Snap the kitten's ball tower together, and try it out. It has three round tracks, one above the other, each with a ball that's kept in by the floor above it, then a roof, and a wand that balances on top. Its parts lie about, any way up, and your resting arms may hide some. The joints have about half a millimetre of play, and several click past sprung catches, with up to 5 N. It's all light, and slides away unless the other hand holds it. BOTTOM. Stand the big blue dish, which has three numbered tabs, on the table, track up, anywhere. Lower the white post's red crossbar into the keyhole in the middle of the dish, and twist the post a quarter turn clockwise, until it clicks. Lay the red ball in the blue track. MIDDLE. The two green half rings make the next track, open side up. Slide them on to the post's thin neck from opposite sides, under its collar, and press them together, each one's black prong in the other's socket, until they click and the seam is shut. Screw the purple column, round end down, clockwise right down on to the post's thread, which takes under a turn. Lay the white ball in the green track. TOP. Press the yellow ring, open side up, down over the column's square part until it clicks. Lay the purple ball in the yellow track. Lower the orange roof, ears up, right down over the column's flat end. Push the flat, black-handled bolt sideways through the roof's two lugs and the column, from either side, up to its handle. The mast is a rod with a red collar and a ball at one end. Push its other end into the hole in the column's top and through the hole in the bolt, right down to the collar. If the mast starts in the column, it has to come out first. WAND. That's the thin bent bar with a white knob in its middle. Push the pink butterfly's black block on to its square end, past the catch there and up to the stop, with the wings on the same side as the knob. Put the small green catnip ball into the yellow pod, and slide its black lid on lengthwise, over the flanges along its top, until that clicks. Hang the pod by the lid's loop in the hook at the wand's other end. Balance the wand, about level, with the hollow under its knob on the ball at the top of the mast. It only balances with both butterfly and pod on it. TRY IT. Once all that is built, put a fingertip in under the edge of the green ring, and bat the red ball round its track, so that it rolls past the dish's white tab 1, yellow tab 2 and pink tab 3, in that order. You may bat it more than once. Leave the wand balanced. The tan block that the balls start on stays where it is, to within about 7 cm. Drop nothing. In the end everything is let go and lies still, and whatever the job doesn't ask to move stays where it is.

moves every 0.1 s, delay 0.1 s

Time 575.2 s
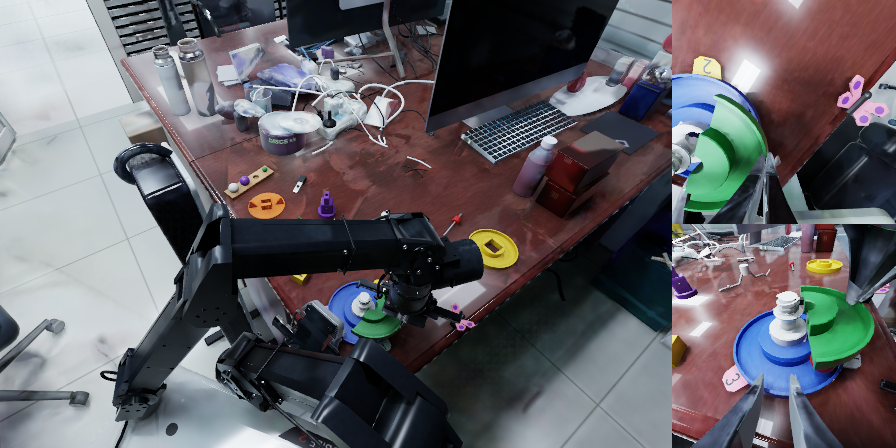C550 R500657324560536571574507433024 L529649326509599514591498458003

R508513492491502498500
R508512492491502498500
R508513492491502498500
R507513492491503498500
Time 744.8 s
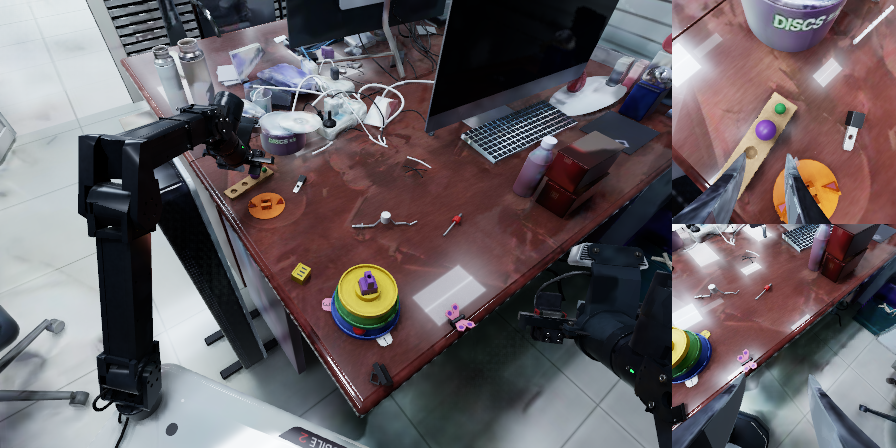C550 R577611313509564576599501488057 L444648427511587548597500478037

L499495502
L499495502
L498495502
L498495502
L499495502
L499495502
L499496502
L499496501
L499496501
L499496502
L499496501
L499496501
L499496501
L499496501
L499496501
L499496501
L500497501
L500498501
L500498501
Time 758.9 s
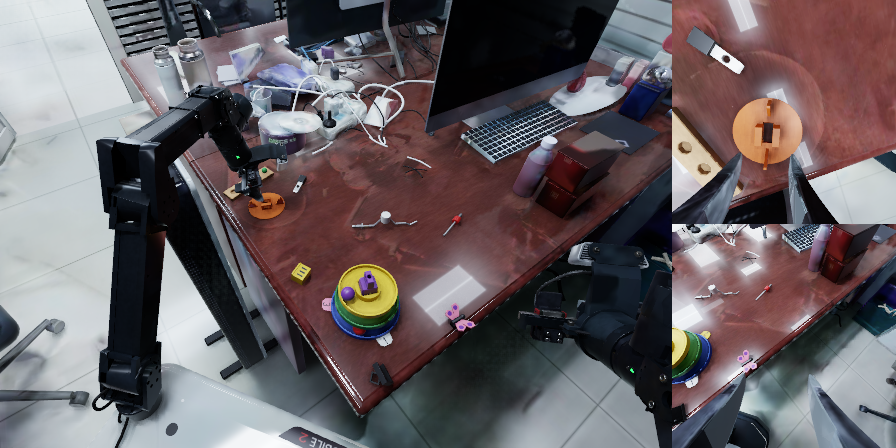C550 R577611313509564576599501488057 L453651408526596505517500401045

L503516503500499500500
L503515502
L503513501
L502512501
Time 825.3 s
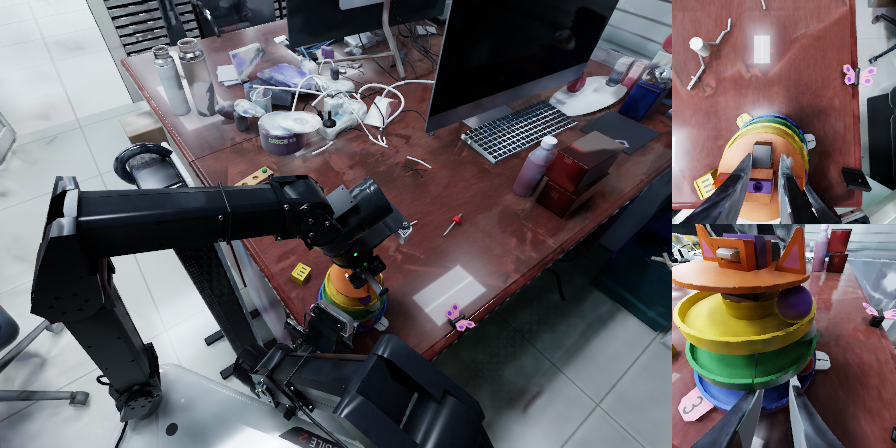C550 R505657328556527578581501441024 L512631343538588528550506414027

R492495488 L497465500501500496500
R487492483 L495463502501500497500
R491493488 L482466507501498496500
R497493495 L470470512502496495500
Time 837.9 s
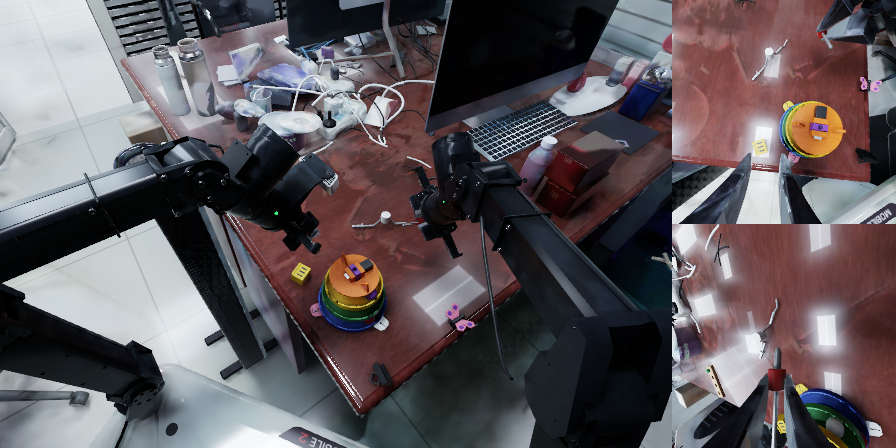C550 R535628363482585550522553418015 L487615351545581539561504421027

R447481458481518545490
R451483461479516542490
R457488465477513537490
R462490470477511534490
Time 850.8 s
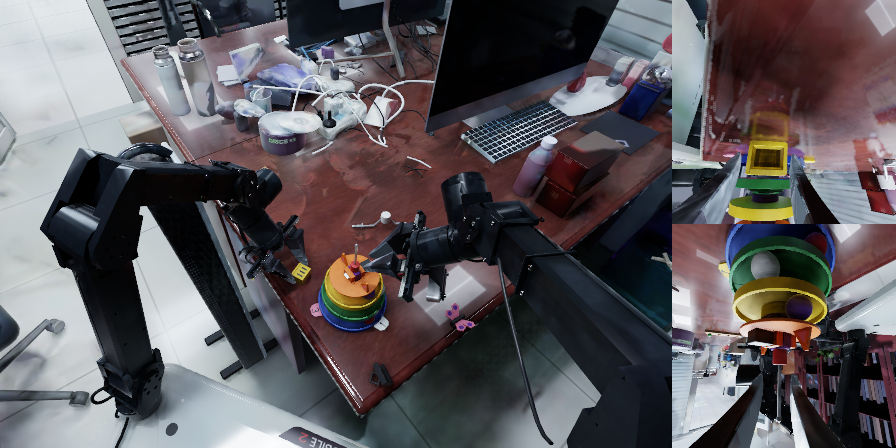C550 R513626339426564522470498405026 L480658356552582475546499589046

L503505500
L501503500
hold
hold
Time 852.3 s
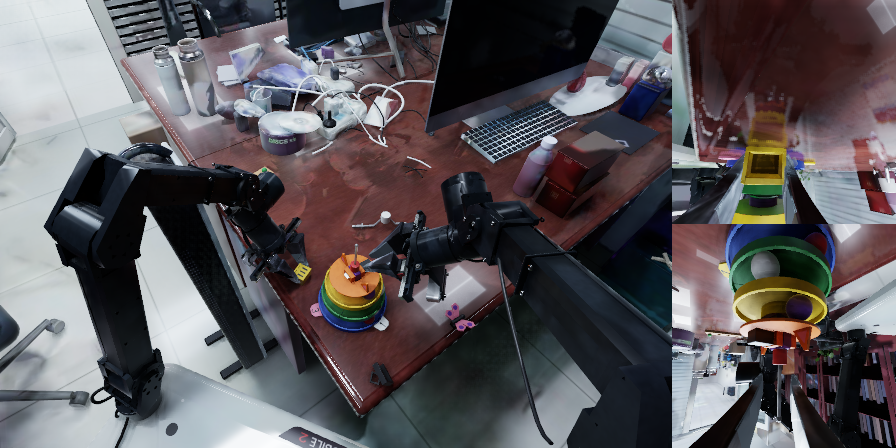C550 R513625339426564522471499404026 L481659356552581474545499589033

R525479489507492488500 L523465508
R527485486510488483500 L526467507499500500490
R517497488506491487500 L531470508507507497490
R508502493502495493500 L535471510515513495490
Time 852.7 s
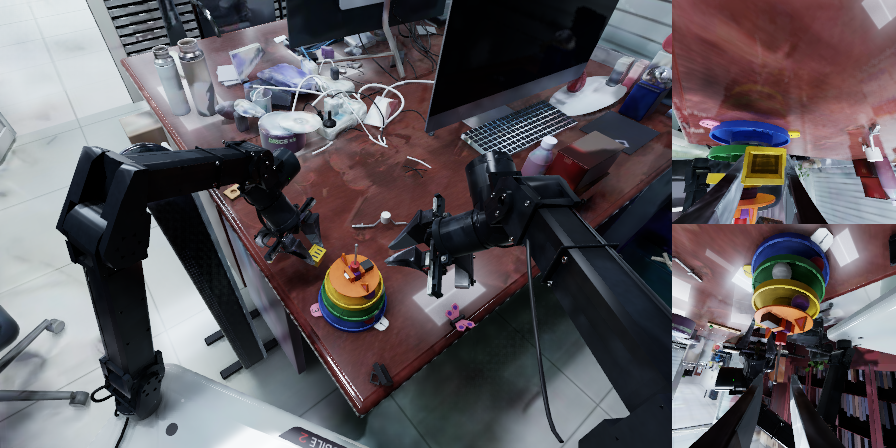C550 R522616335434571522482513403026 L492646361553581476547495588033

R503504499500499497500 L541473512526521491490
R502504501 L543476513533526489490
R502504501 L545480514539529488490
R501504501 L547481515542531487490
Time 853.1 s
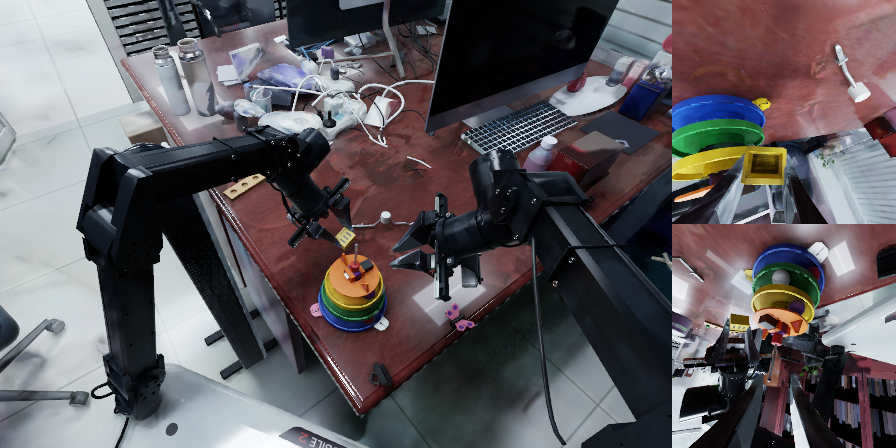C550 R522616335434572522483514402026 L508638365558580489567460562033

R501504501 L547484515545533488490
R501504501 L547486515547535489490
R501504501 L547489513548536490490
R501504501 L547491512549536491490
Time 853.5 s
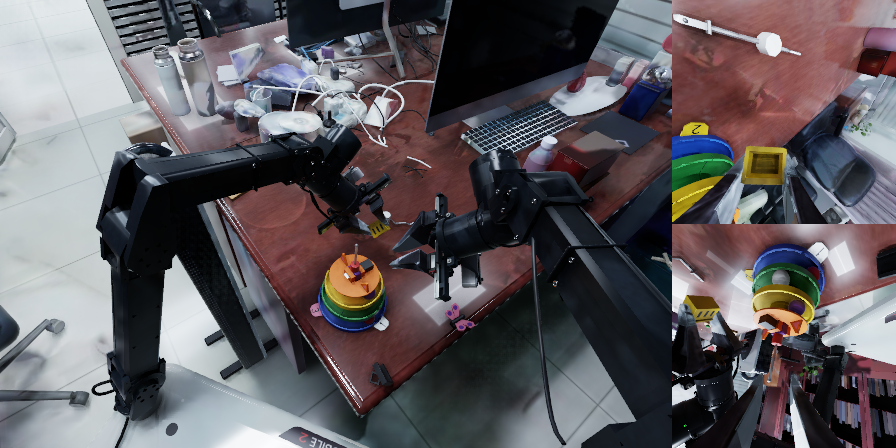C550 R522616335435572522483514402026 L525635368567574503574433500033

R501503501 L545494510548536493490
R500503500 L544496509548536495490
R500502500 L540501507545535497490
R500502500 L537505504543534499490
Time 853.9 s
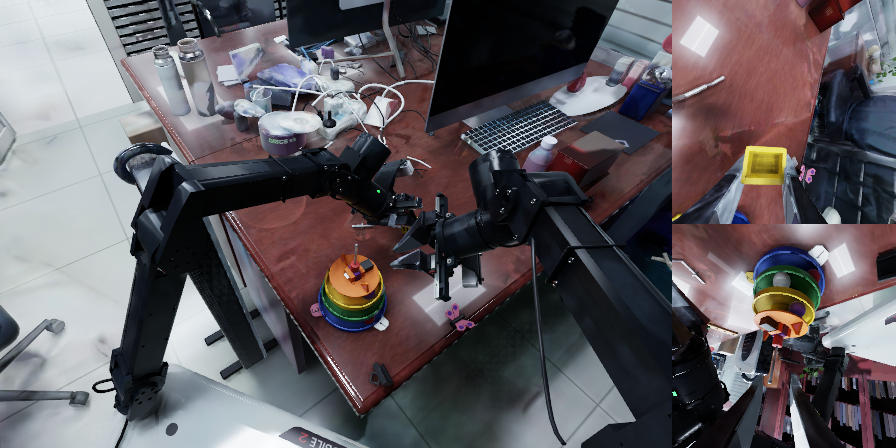C550 R523617335435573522483514402026 L540637371574567508555447435033

L531511502540532501490
L528514500537531501490
L521521497533528501490
L516526495530526501490
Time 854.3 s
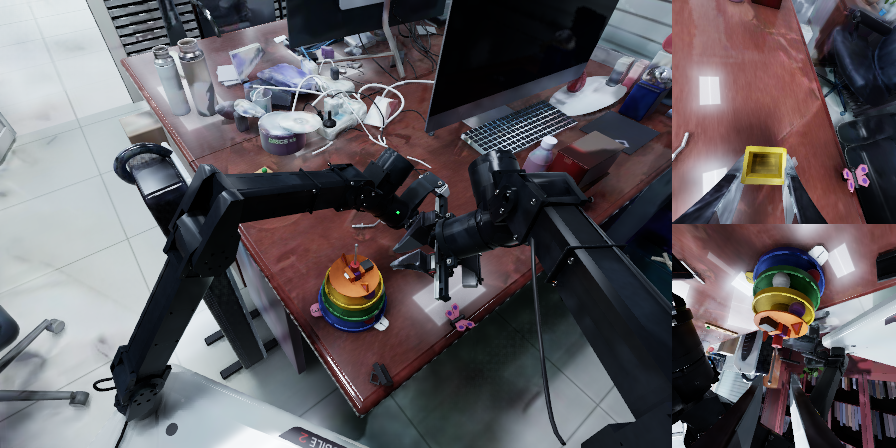C550 R523617335435573522483514402026 L550646370575566506523482404033

L508529494520517500490
L501532494511508499490
L500516498506503498490
L504499501505501497490
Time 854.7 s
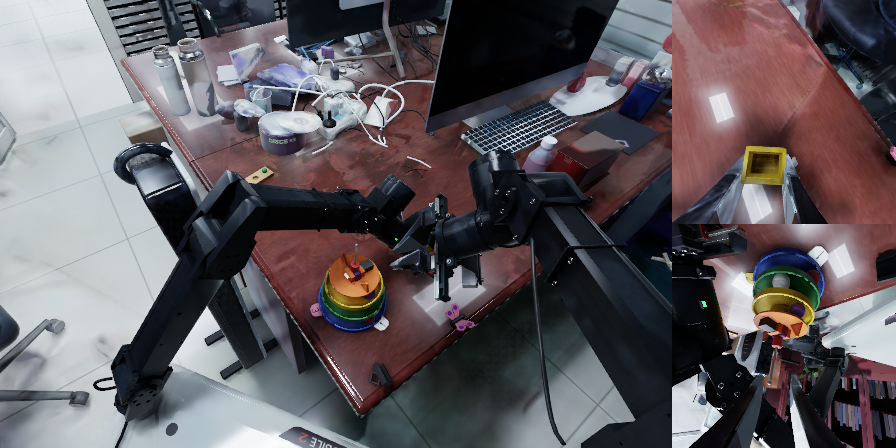C550 R523617335435573522483514402026 L550658367575567505509497400033

L504494501503500497490
L503494501502500498490
L503494501
L502494501
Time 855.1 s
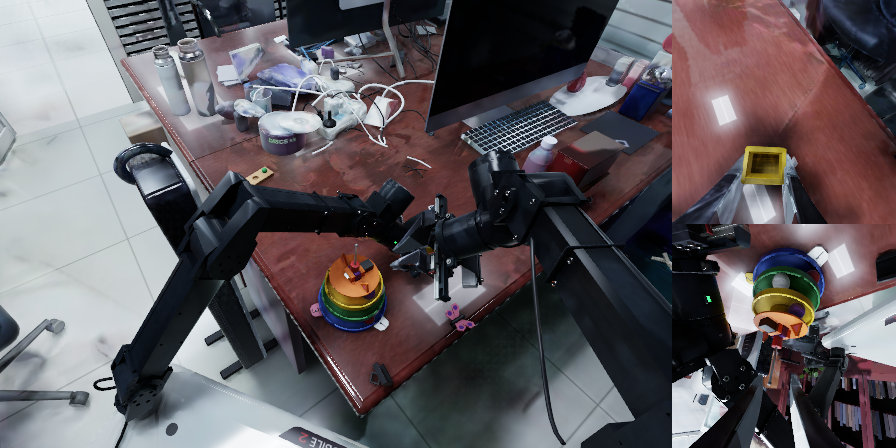C550 R523617335435573522483514402026 L551658367575566506509499400033

L502494501
L502494501
L502494501
L502494501
L502495501
L502495501
L502495501
L502495501
L502495501
L501496500
L501496500
L501496500
L501496500
L501496500
L501496501
L501497501
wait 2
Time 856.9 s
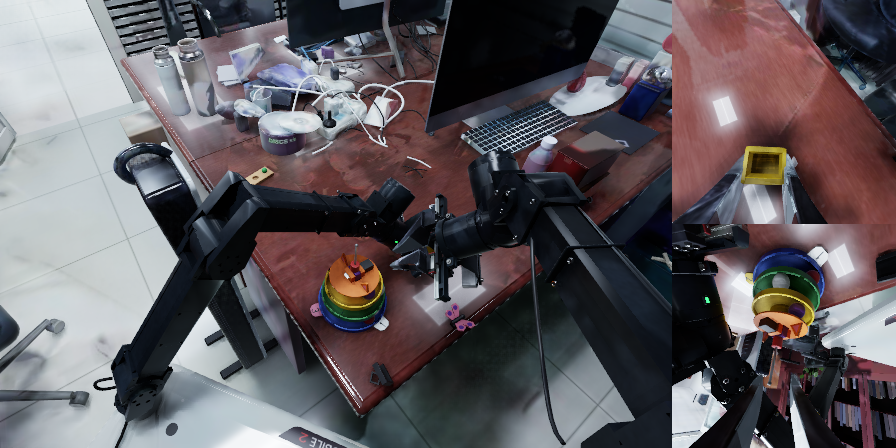C550 R523617335435573522483514402026 L551658367575565506509499400033

L500502500
L500504500
L500505500
L500505500
L500505500500500500514
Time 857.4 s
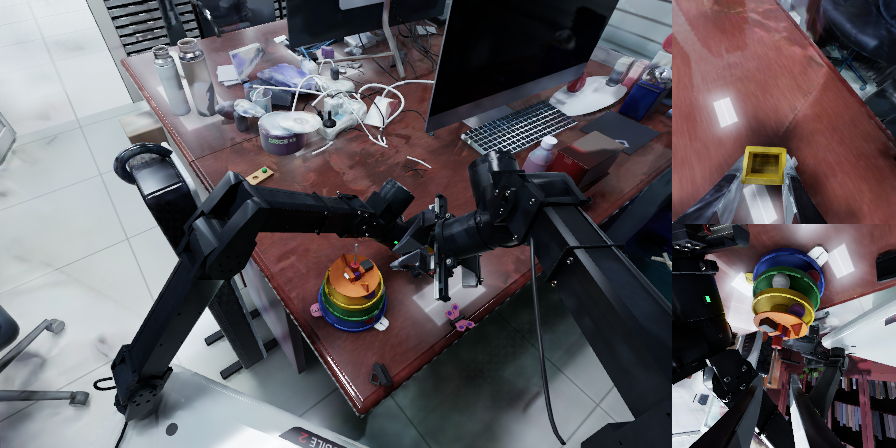C550 R523617335435573522483514402026 L551658367576565507509500400033

L499505500499500501514
L499505499499500501512
L499505499
L499505499
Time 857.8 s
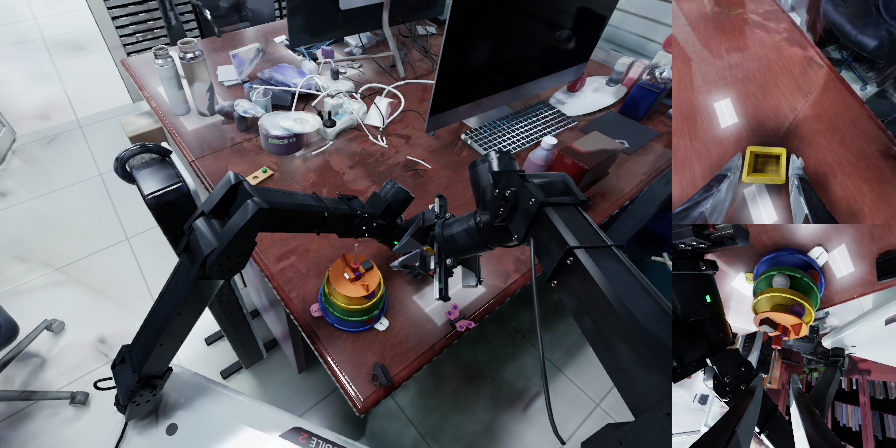C550 R523617335435573522483514402026 L551658367576564507509500400045

L499505499
L499505499
R502509490498493495500 L494501499
R504517479497486490500 L490497499
R506527466496481487524 L483488498
R507530460497479486524 L479479498
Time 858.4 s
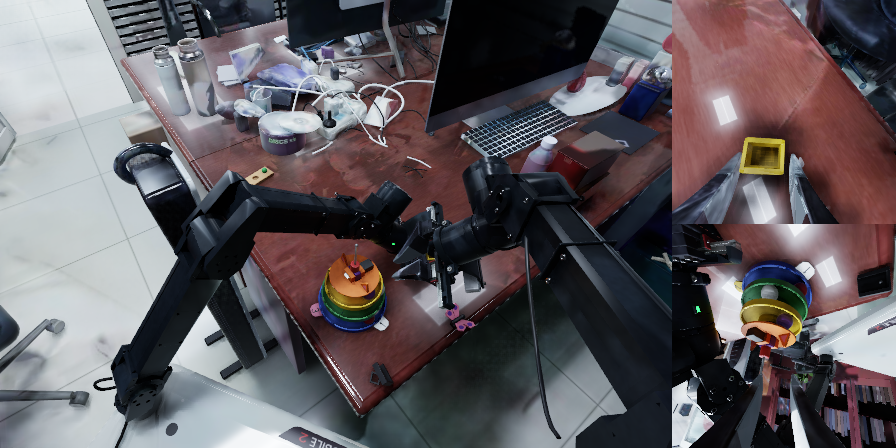C550 R524623329440579511497511401036 L548657366575566506509499400045

R507536455496477487514 L478471501
R506538454496476488500 L478468503
R503540458496478490500 L473468507499500501500
R500539463497480492500 L468471510
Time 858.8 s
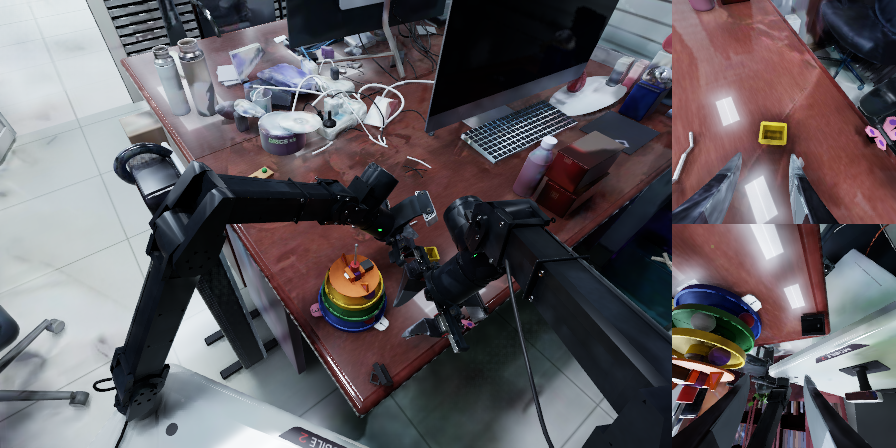C550 R525638312453588489526502404049 L540645368576565507509500400045

R495535475499486495500 L462475516498495502500
R492532484501492497500 L459478519497490503500
R494518493502496499500 L455480523496486505481
R498506498 L450482528496483506481
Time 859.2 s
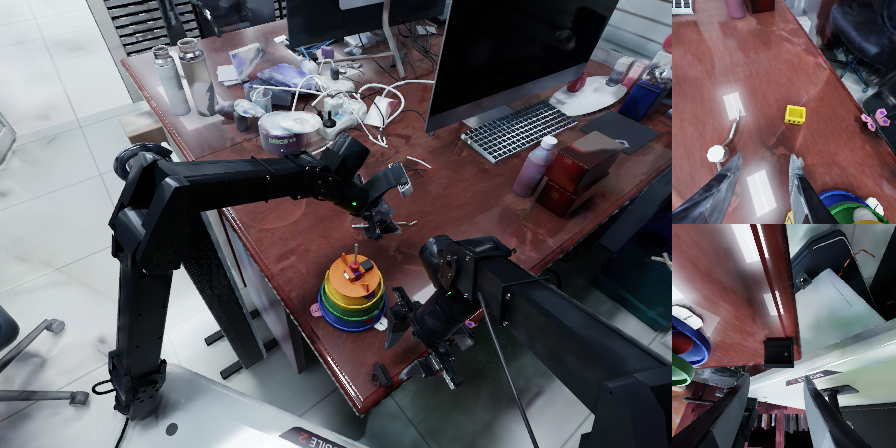C550 R523650304459589482539499408049 L525635377573567515520499402038

L446485531495480506489
R501498499 L444485534495478506500
R501498499 L440488538495476506500
R501498499 L438491539494475506500
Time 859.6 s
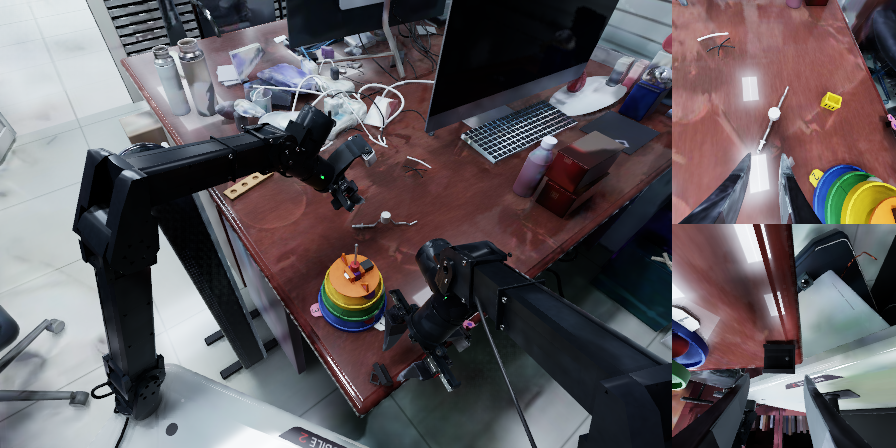C550 R523650305459590483539500408049 L505629390562573529545497411028

R501498499 L438497540494473506500
R501498499 L439499540494473505500
R501498499 L440504540494473505500
L442509539494474505500
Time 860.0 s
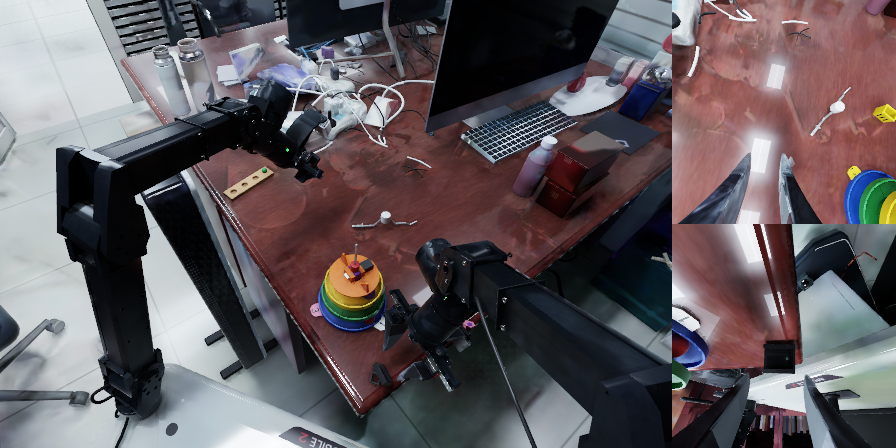C550 R523650305459590483539500408049 L482627406545578543573496431028

L445515537494475505500
L449517536494476504500
L455519534495477504500
L458521531495478504500
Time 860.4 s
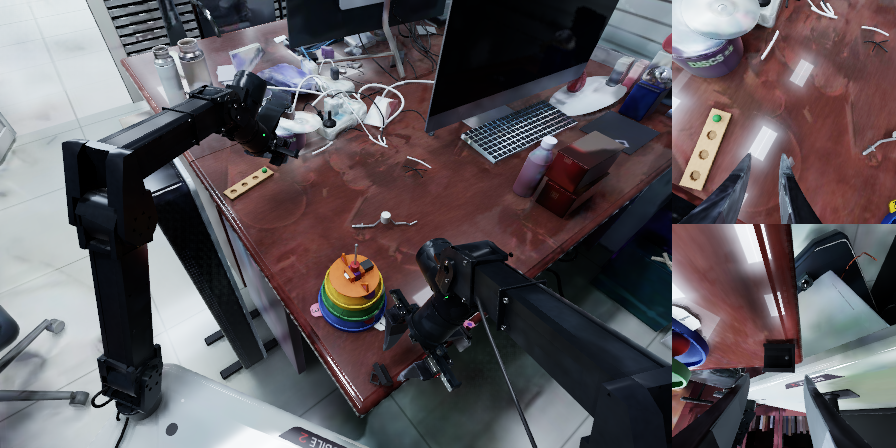C550 R523650305459590483539500408049 L462633421526583550590498457028

L464524528496481503500
L469527526496483502500
L477531523497488502500
L484534521499493501500
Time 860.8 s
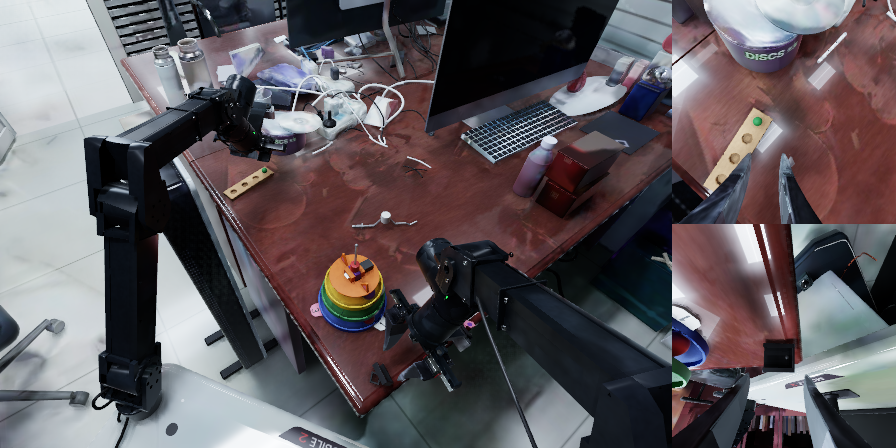C550 R523650305459590483539500408049 L451643430513586549597500476028

L492522513500497501500
L497508507
L498500502
L498500502
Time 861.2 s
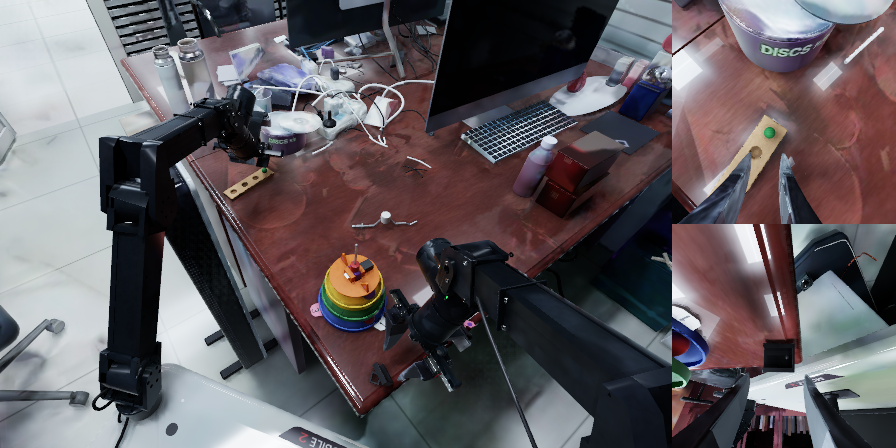C550 R523650305459590483539500408049 L449648433511586550598500478028

L498501501
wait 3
L499501501
hold
hold
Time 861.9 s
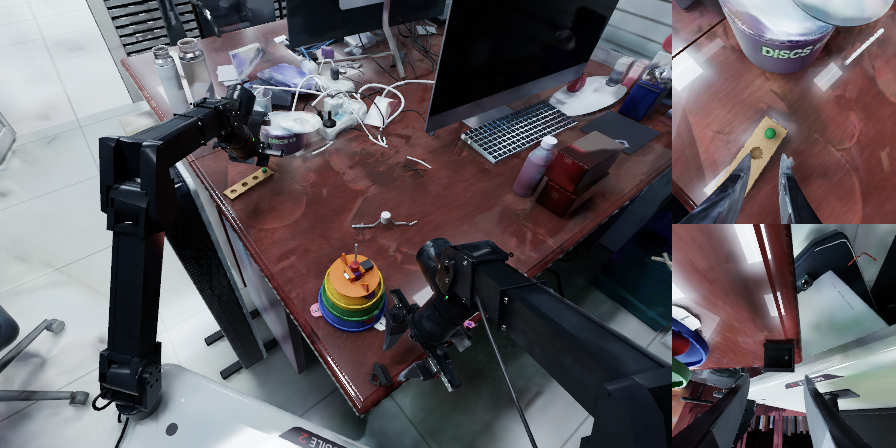C550 R523650305459590483539500408049 L449648434511586550598501478028

hold
R496509498 L500509505
R493515497 L501515508
R492517497 L502517508
R493515498 L502513507
R494514498 L502508507
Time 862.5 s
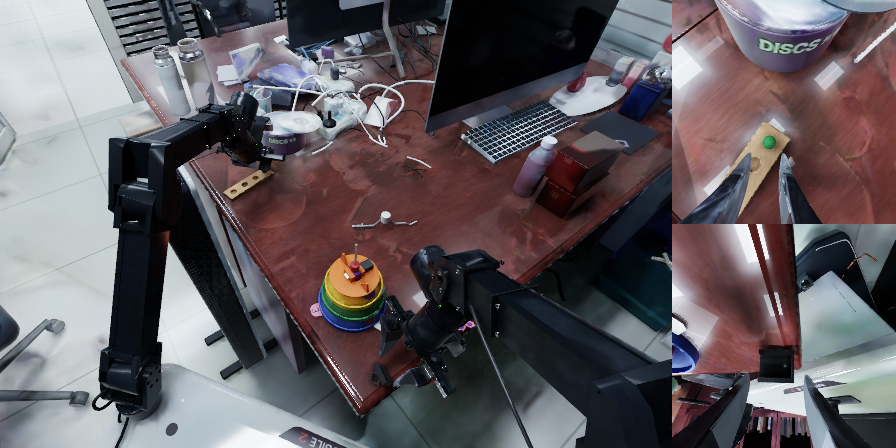C550 R521654304459590483540501409049 L450654436510587549598501478028

R495511498499500500500 L501506505
R495510499 L501506504
R495510498 L501506504
R495510498 L501507505
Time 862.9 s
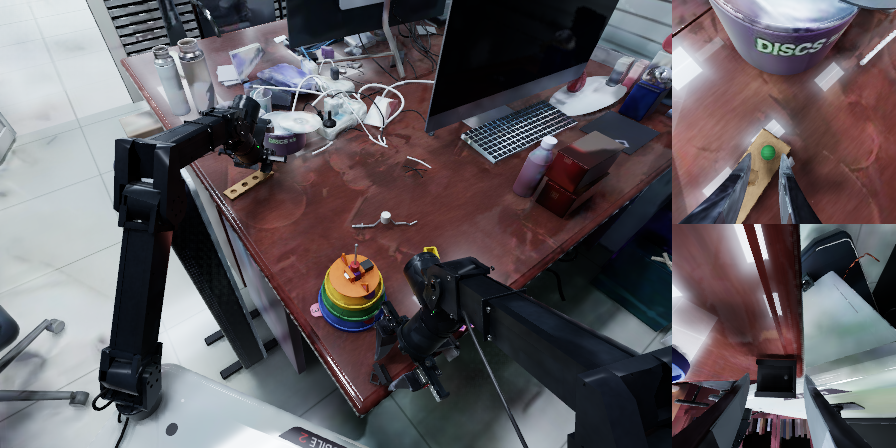C550 R520658303460590483541501409049 L450656438510586549598501478028

R495509498 L501507504
R497507499 L500504503
R498504499
R499503499
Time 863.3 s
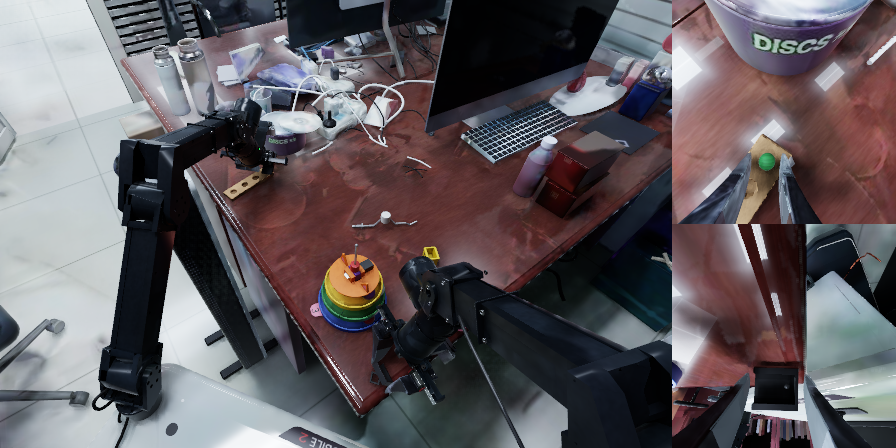C550 R519659303460590483541501409049 L450658439510586549598501479028

R499503499
R499503498
R499502498
R499502499
R499502499
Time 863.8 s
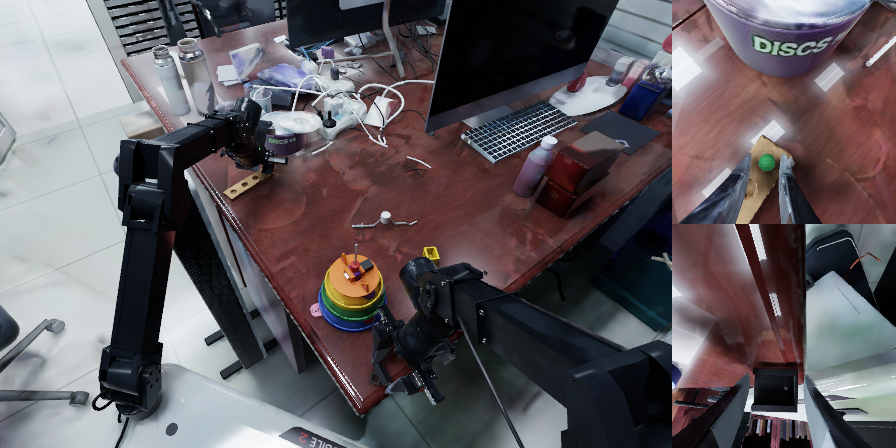C550 R519660303460590482540500409049 L450658439510586550598501479028

R499502499
R499502499
R499502499
R499502499
R499502499
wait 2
R499500500500499501460 L500500500500500500472
R499500500500499501460 L500500500500500499472
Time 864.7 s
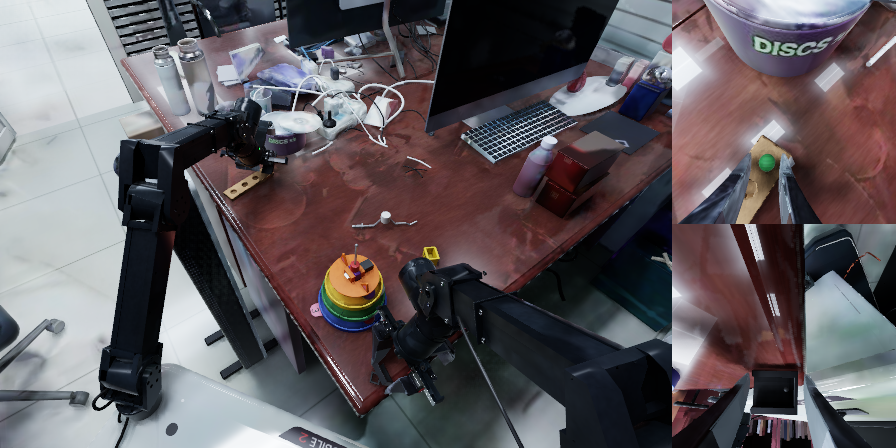C550 R519660303460590482540500409036 L450658439510586550598501479015

R499500500500500501464 L500500500500500500485
R500500500500500500465 L501500499500500500487
R500500500500500500465 L501500499500500500487
R500500500500500500465 L500500499500500500487
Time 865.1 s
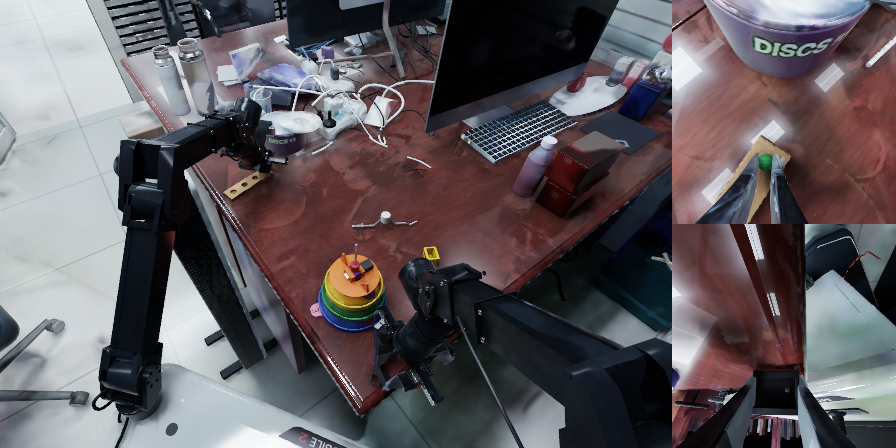C550 R519660303459590482540500409036 L450658439510586550598500479013

hold
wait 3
R504484500502499499490 L507488494
R509467501503498498490 L514476489
R522462503508494494490 L524471482500502499490
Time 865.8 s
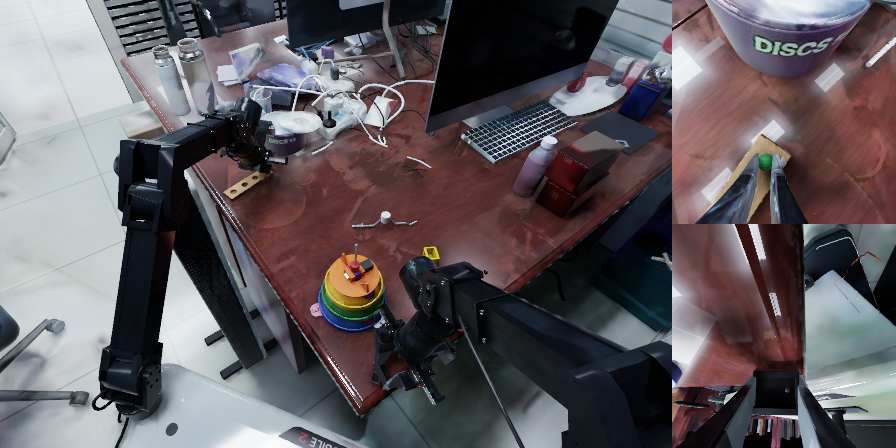C550 R519655303460590484541502409036 L451656437510587549598501479013

R532468503511491491490 L533472478502504499490
R524483501507493492490 L537480473501508499490
R510493500503496496490 L539486471500512499490
R502499499 L544487469501516499490
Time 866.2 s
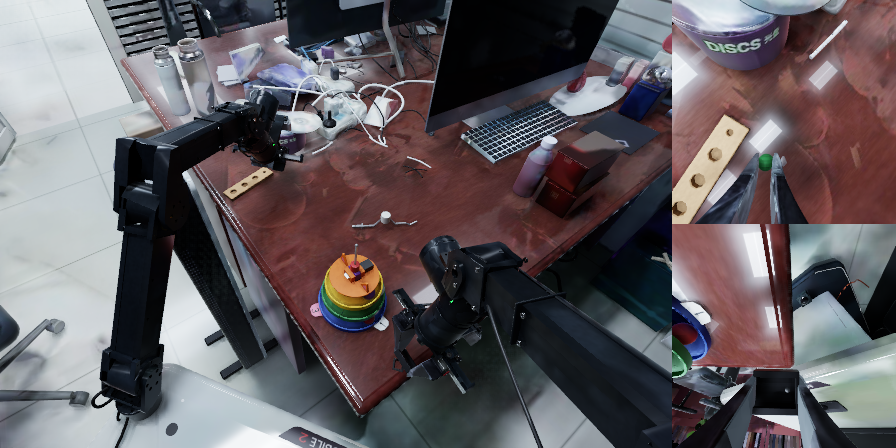C550 R527647304468594489548506412036 L465648428515586549596500471013

L548487467502518498490
L554488464502521498490
L555489462502522497490
L557490461502523497490
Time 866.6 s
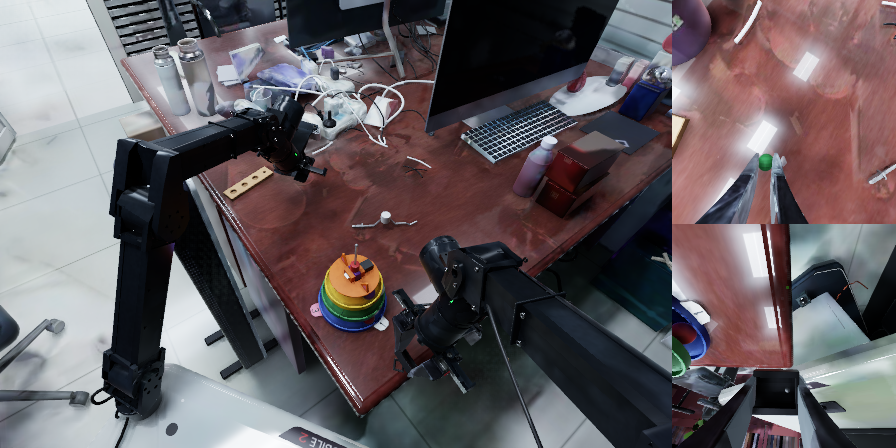C550 R527647304468594489548506413036 L484645414528585544586499448013

L559491460503524497490
L560492459503525497490
L560493458503526496490
L558494459503525496490
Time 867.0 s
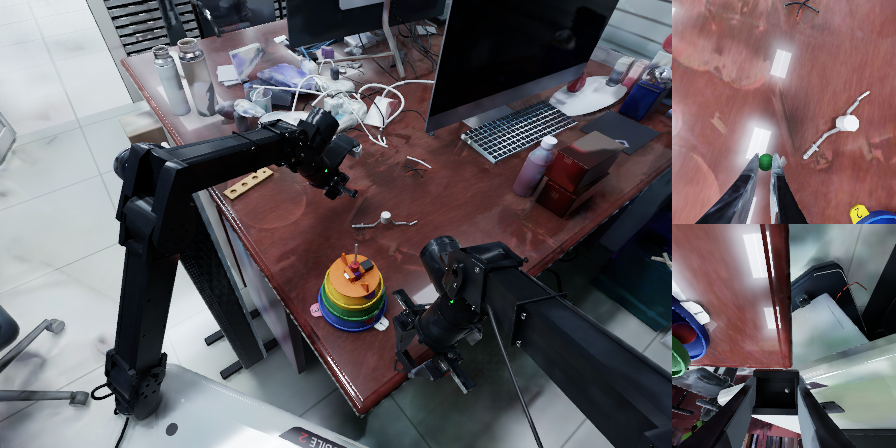C550 R527647304469594489548506413036 L506643399543583535566497425013

L557496460503525496490
L555498462503524496490
L552500463502524496490
L548501466502523496490
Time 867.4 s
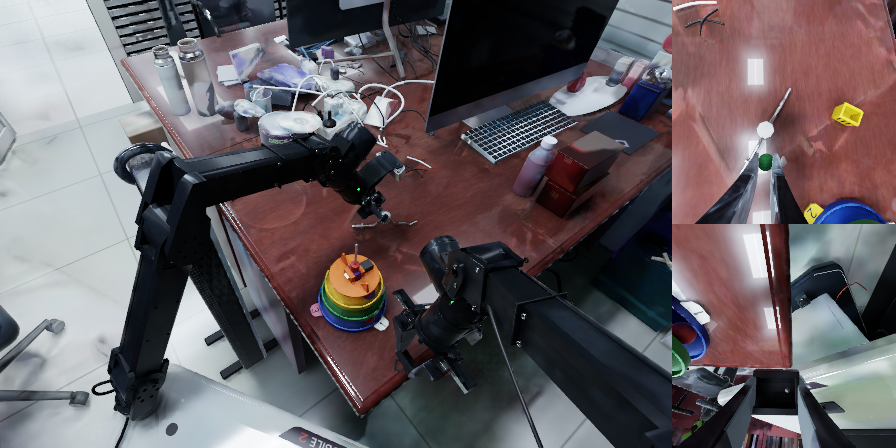C550 R527647304469594489548506413036 L527642384556580523541498409013

L546501468502522496490
L542503470502521497490
L539505470502521497490
L533510472502520497490
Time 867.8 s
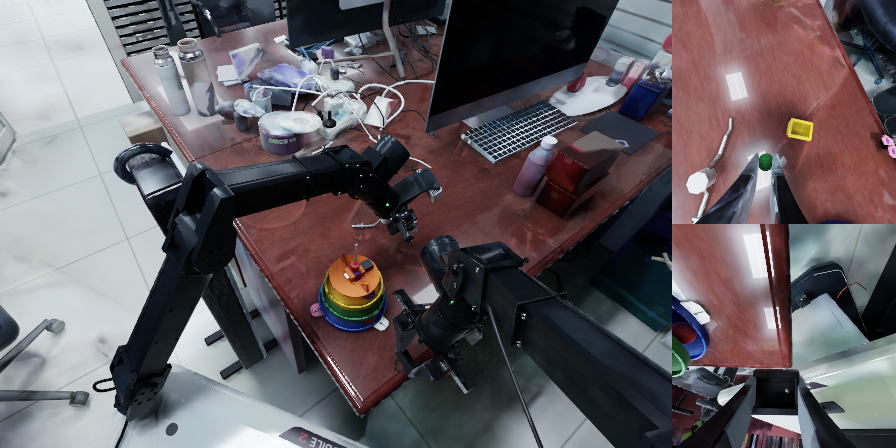C550 R527647304469594489548506413036 L543643373563577510516499401013

L530515475501518497490
L519510485501512497490
L509502494500506498490
L504496499500502498490
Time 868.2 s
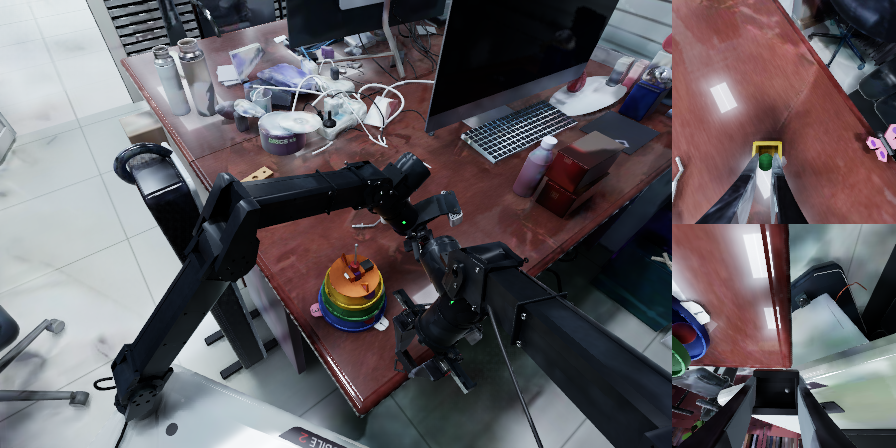C550 R527647304469594489548506413036 L550648367565576501501500400013

L502497499
L501499498
L501499498
L501499498
L501499498
L501499498
L501499498
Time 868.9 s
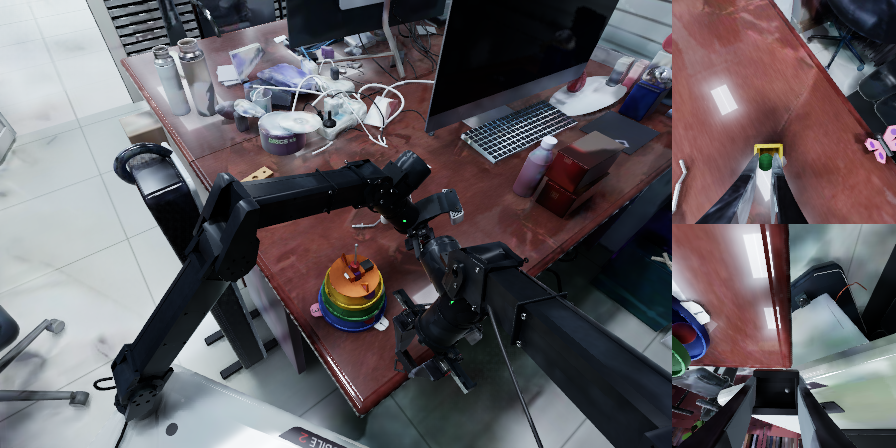C550 R527647304469594489548506413036 L550647367566575501501500400013

hold
hold
hold
hold
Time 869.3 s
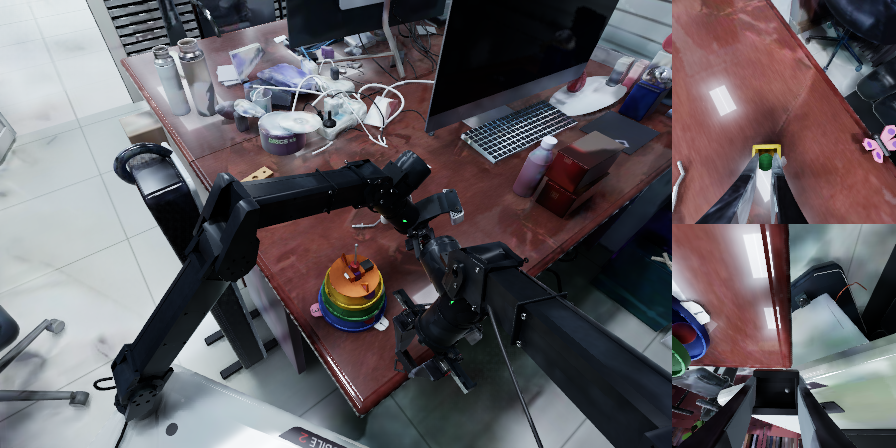C550 R527647304469594489548506413036 L551647367566575500500500400013

L501505501
L501508501
L501510501
L500511501
L501510501
L501510501
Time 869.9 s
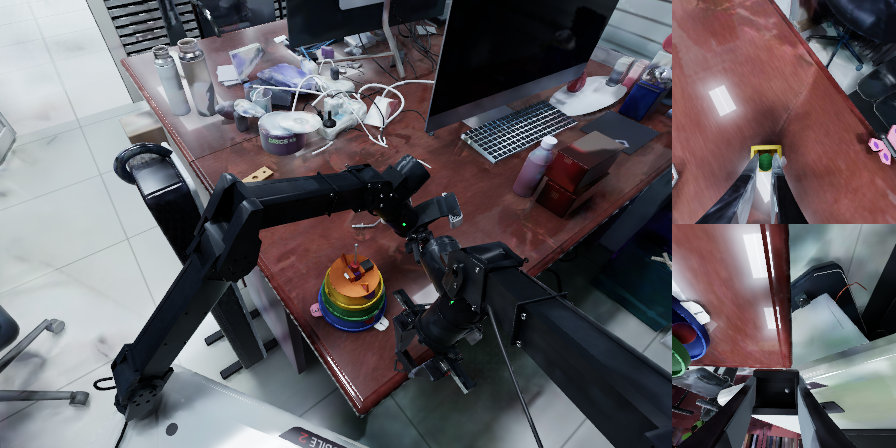C550 R527647304469594489548506413036 L551650367566575500500500400013

L501509501
L500506501
L500503501
hold
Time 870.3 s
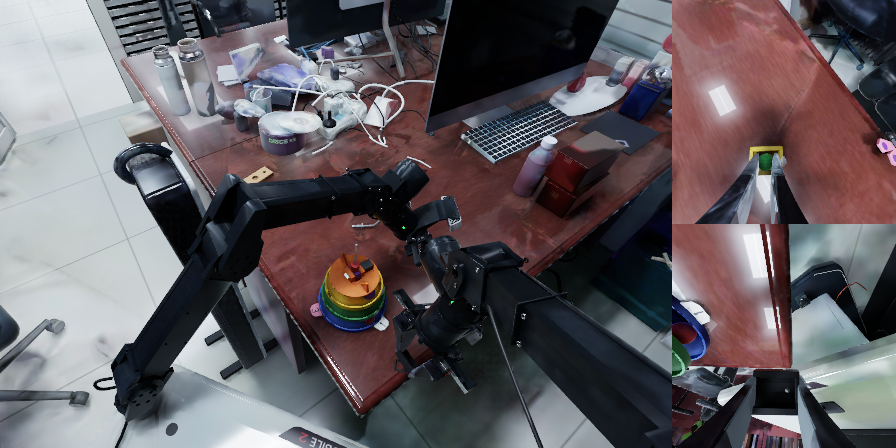C550 R527647304469594489548506413036 L551652367566575500500500400013

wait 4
L500501500500500500514
L500501500500500500508
L500501500500500500505
hold
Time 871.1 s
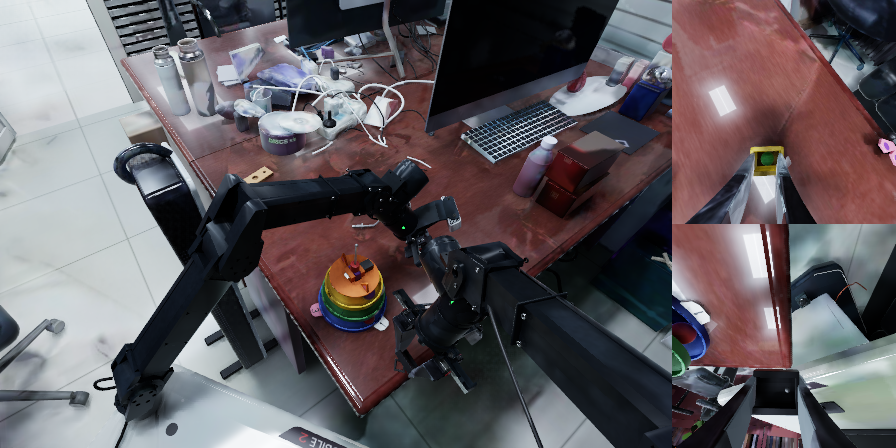C550 R527647304469594489548506413036 L551653367567575500500500400021

hold
hold
L500494500
L500488500
L499480499
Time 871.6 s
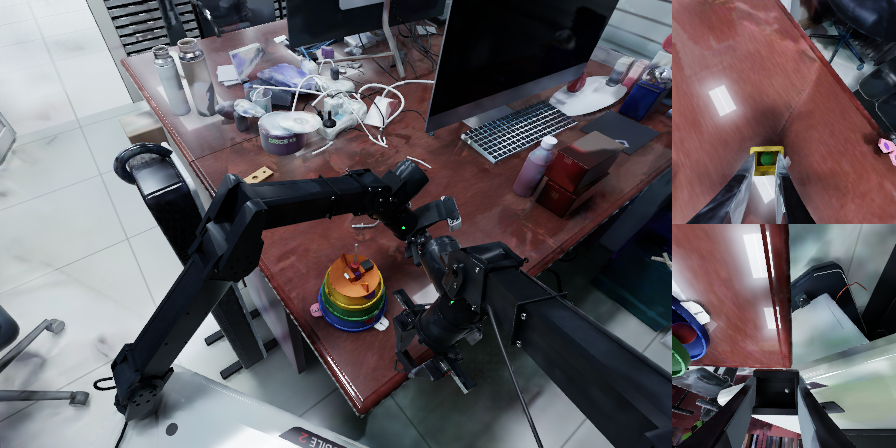C550 R527647304469594489548506413036 L551651367567575500500500400021

L499475499
L495464497
L492456496
L483452494
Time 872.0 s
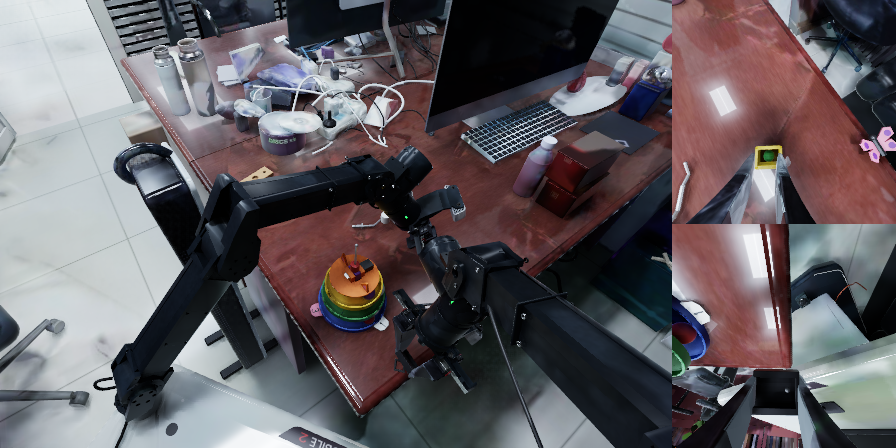C550 R527647304469594489548506413036 L550641367566575500500500400021

L477451493
L469451491507503497500
L463451490514506495500
L457449490522508493500
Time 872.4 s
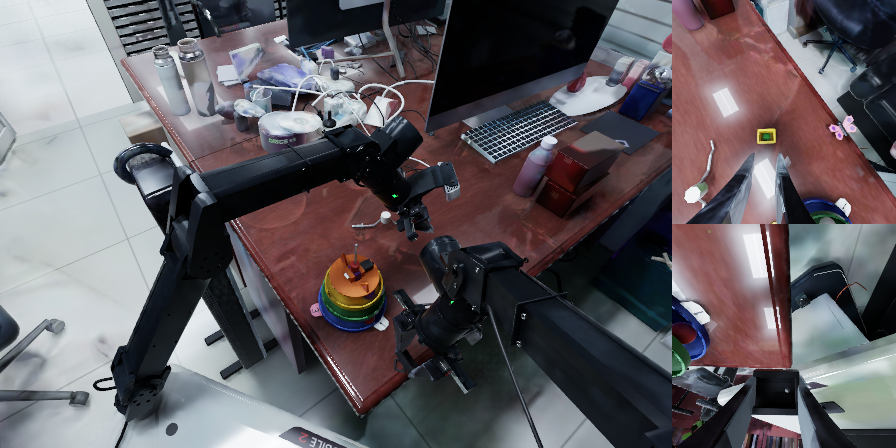C550 R527647304469594489548506413036 L539624363568573502497506400021

L454450491527509492500
R495486506503506505490 L448453491532509492500
R491473512505511511490 L443454490536510493500
R485463519506514515490 L439458489540509495500
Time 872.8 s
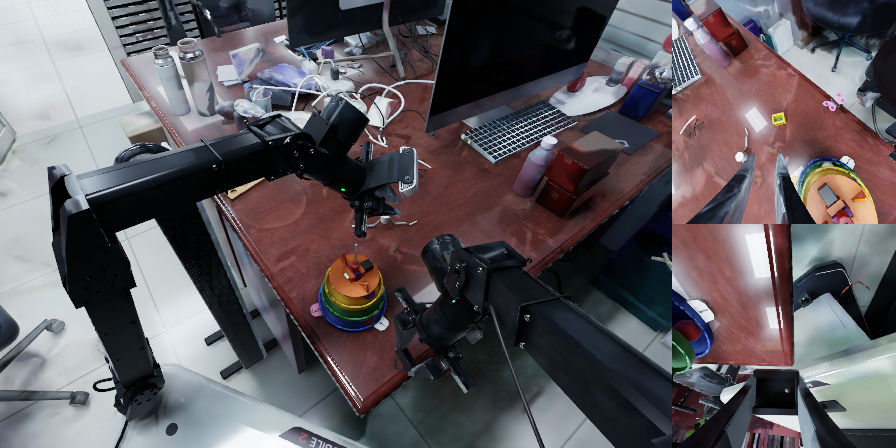C550 R526642306464593495544512411036 L519607358576562517487541410021

R481463523505514516490 L437461489543509496500
R477461528504514517490 L437468490545507498500
R475458532504514519490 L439473489546506500500
R472456537503513521490 L442479490546503503500
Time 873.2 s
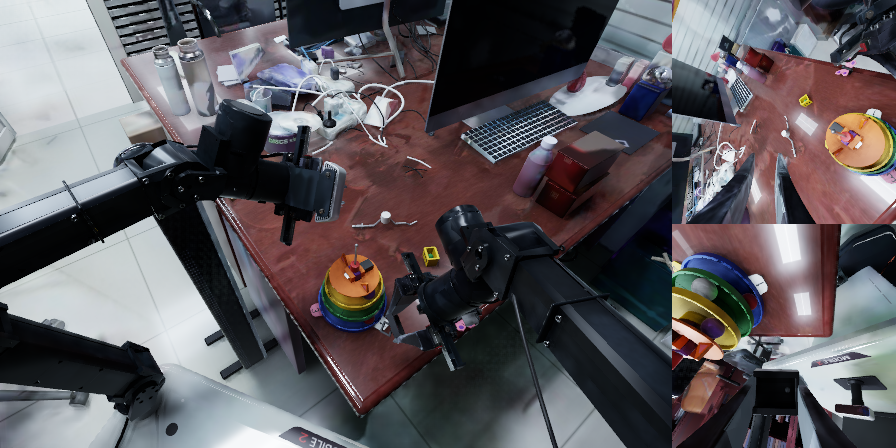C550 R519627315446584509524526406036 L495595352582544537481582446021

R469456541502513523490 L444482490546501505500
R467456544502511525490 L451489492544499507500
R465455546501509526490 L457494494542498507500
R464458547500506526490 L467502496538496508500
